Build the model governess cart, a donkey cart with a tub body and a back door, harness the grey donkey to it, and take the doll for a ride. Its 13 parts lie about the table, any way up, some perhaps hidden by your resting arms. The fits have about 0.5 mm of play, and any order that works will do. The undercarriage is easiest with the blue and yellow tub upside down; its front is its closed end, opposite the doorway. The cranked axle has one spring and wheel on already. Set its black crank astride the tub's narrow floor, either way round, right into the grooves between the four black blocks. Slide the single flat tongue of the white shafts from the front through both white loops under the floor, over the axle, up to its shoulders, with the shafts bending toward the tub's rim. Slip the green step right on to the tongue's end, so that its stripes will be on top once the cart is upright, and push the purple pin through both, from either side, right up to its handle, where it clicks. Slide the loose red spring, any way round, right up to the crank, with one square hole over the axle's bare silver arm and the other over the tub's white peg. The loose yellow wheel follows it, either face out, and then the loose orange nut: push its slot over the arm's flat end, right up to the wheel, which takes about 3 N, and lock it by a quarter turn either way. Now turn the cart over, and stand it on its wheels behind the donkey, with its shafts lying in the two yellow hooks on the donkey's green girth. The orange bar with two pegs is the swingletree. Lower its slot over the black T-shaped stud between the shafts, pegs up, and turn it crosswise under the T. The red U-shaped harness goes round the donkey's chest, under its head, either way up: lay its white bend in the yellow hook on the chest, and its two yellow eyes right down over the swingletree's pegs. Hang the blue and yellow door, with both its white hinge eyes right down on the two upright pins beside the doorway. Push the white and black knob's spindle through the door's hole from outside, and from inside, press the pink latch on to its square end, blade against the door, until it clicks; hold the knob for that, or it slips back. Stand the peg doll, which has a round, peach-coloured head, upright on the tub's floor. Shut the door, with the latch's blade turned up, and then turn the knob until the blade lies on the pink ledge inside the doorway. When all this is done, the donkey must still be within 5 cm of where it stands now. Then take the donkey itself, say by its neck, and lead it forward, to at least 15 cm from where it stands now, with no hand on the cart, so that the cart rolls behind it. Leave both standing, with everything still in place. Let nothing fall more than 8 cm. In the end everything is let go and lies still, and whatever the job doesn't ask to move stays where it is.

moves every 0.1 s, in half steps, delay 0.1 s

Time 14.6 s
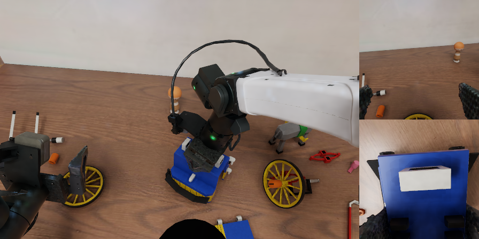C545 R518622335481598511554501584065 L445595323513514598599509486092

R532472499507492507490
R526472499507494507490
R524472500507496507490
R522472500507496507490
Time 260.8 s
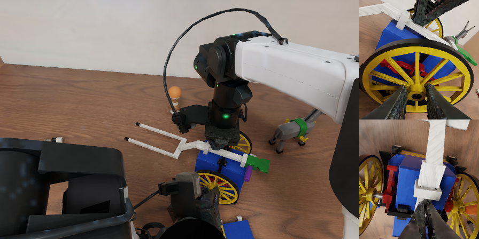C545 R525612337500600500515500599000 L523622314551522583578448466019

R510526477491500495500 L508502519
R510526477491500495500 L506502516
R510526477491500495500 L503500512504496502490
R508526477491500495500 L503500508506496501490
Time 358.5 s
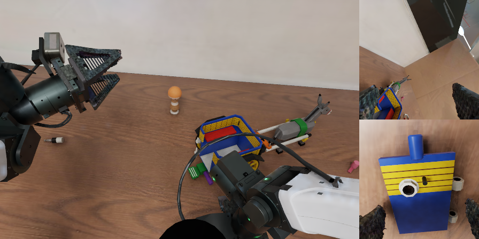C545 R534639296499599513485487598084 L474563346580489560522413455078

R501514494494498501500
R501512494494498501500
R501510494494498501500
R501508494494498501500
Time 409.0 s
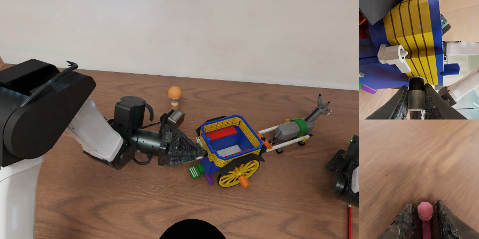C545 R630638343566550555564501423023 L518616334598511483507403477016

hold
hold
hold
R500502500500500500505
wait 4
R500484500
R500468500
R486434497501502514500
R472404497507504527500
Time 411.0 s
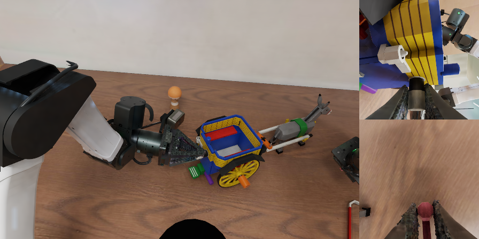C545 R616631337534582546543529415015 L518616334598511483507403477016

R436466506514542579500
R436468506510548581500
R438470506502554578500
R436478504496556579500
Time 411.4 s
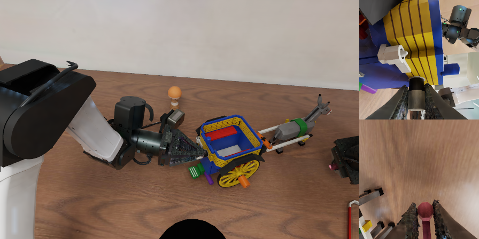C545 R607630335511591540515539409015 L518616334598511483507403477016

R440490502489556573500
R441498498485556570500
R448500499484550562500
R452498501485546556500
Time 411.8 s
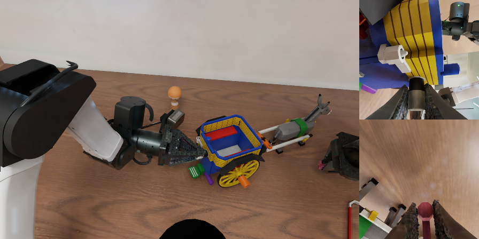C545 R598628333486594532476528407015 L518616334598511483507403477016

R452534499484546558500
R449568497482548560500
R459560494484536546500
R469534487489522529500
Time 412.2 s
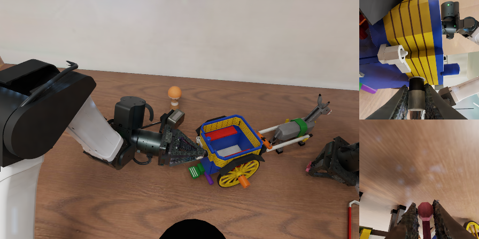C545 R591635333466589529448508415015 L518616334598511483507403477016

R479506490496512517500
R485502491499506510500
R489502489499504508500
R491504489497504506500
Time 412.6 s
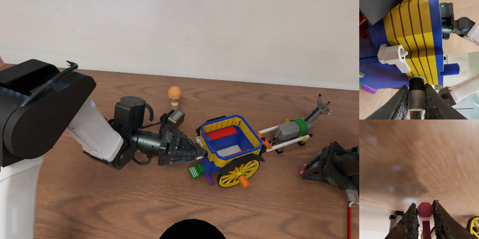C545 R589637333461587529443502418015 L518616334598511483507403477016

R491504491
R493502493
R495500494
hold
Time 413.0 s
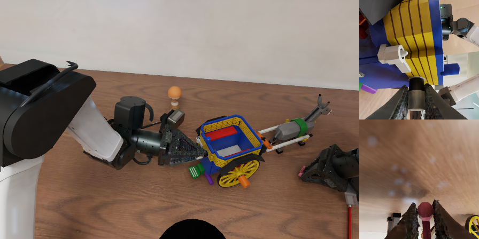C545 R588637332459587529441499419015 L518616334598511483507403477016

hold
R500504500
R500510500
R500514500
R500516500
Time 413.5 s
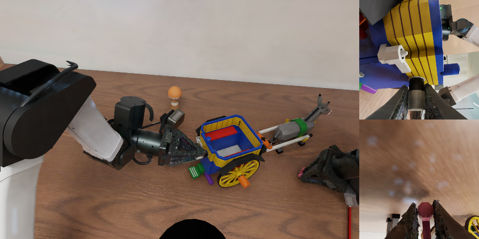C545 R587638332459587529441499419015 L518616334598511483507403477016

R500516500
R500518498
R500518498
R500516498
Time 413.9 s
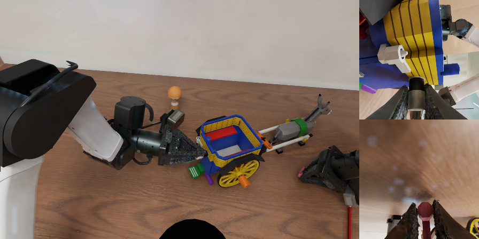C545 R588639332460587530441500419015 L518616334598511483507403477016

R500512498
R500512498
R500512498
R500510498
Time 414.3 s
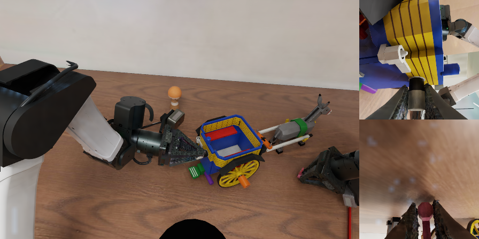C545 R588640332460587529441500419015 L518616334598511483507403477016

R500504498
hold
hold
hold
R500500500502500500522
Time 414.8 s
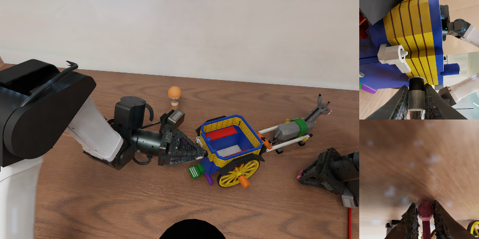C545 R587640332459587529441499419015 L518616334598511483507403477016

R500500500502500500522
R500500500500500500512
hold
hold
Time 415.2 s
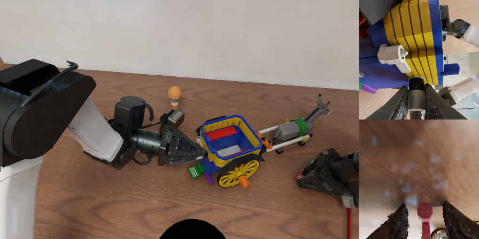C545 R587641332459587529441499419035 L518616334598511483507403477016

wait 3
R506488499
R510478497
R525448489
R539420488506498495500
R544412500519482486500
R541416510530464477500
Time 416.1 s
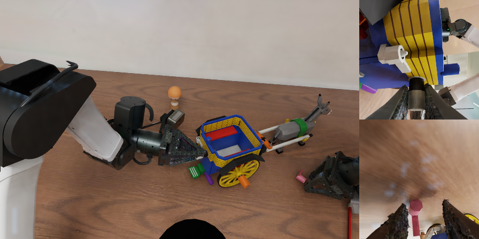C545 R589636326456586524440492420035 L518616334598511483507403477016

R523444514537442470500
R513464513541426466500
R509474511543416464500
R509474511542412462500
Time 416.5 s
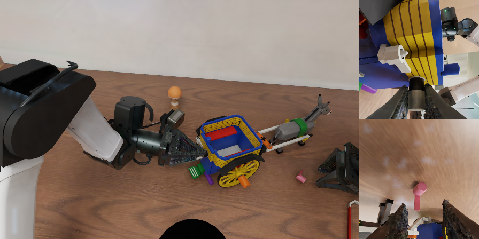C545 R592630327457586527462509408035 L518616334598511483507403477016

R509474511542410460500
R511474513544408459500
R511474513544406459500
R509472513544406459500
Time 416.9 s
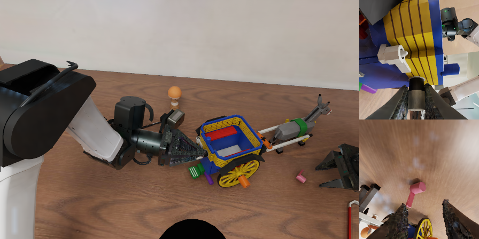C545 R593631327457587525504530405035 L518616334598511483507403477016

R507472513544406459500
R508472515544406459500
R505472514544404459500
R505474514542404460500
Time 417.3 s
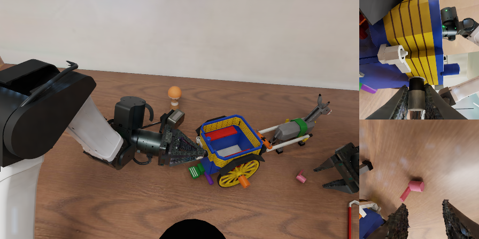C545 R593630327459588524547543423035 L518616334598511483507403477016

R505474514542404460500
R507474513542404462500
R507474513542404462500
R507472513542404462500
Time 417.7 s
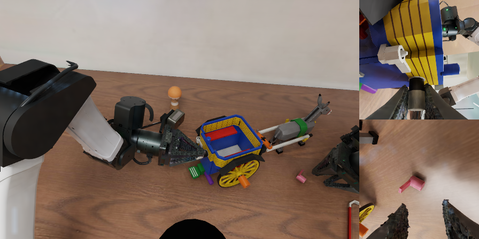C545 R593630327461589522577545455035 L518616334598511483507403477016

R506472516542404462500
R506472516540402462500
R503472514540402462500
R506472516541402464500
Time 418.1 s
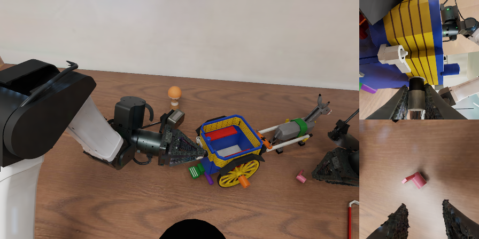C545 R593630328463591521593536507035 L518616334598511483507403477016

R506472516541404464500
R506472516541404464500
R504472516539402464500
R503472514539402464500
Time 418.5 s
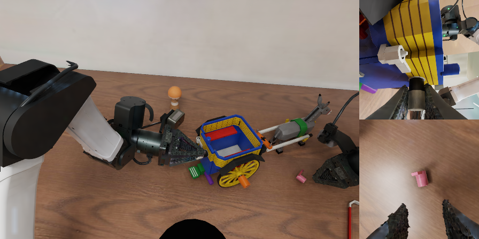C545 R593630328465592520585522547035 L518616334598511483507403477016

R506472516531428473500
R506472516522454480500
R506474516515476486500
R506472516511486489500
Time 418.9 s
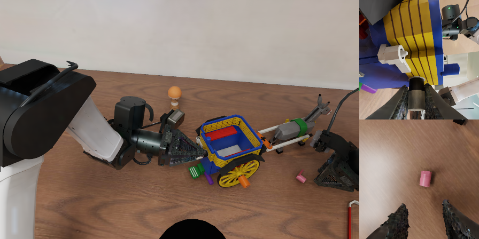C545 R592630328467592519563506578035 L518616334598511483507403477016

R506472516509492489500
R506474516509494491500
R503478512507496493500
R503486508
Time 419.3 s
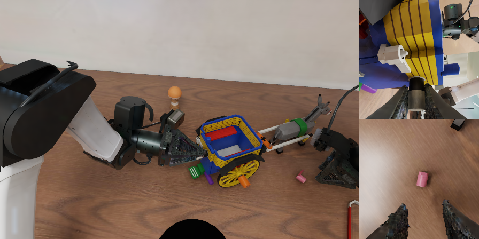C545 R593627329469593521560502580035 L518616334598511483507403477016

R500496502
hold
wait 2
R490516499500518500500
R480532500502534500500
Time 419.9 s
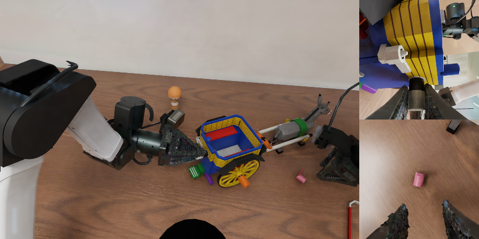C545 R593626330471593523559499581035 L518616334598511483507403477016

R469546491496544502500
R466554483491546509500
R476548484489538509500
R484540483491528507500
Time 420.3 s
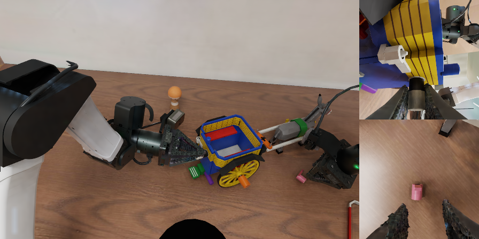C545 R590630332477592531569494572035 L518616334598511483507403477016

R489534489493518507500
R491534489492512505500
R489536491492508505500
R487542489492506505500
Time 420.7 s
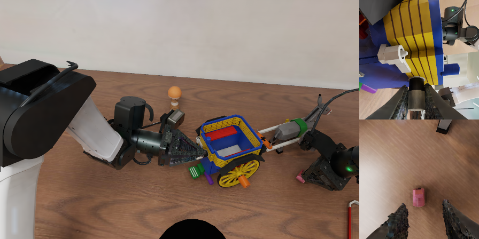C545 R589633333479592532576495565035 L518616334598511483507403477016

R487546487491506507500
R486550483489506507500
R488548481487504507500
R488544481489504507500
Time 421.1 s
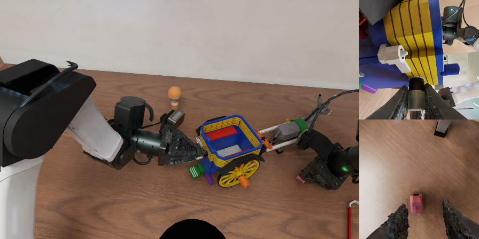C545 R589635334479592534577494564035 L518616334598511483507403477016

R490540481488504505500
R490536481490504505500
R490536479488504505500
R490534479489504507500
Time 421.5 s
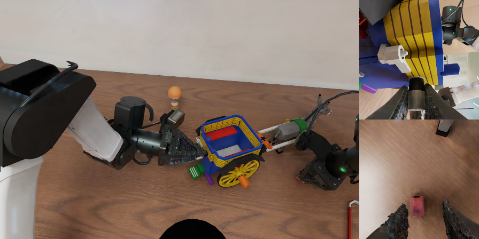C545 R588636334479592533577494564035 L518616334598511483507403477016

R490534481491504507474
R492528483492504505474
R495516490494502503488
R497512492
